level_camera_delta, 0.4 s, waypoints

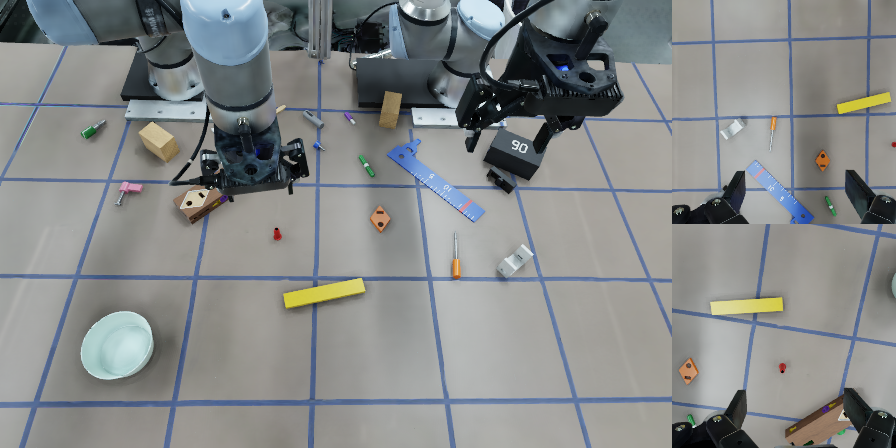R -92 541 370, 0 100 2, -98 1 -19, 87. L 243 418 369, 2 100 -8, -100 2 0, 88. Camera 803, 4 86 51, 100 -5 0

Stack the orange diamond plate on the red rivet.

R660648551499472500500
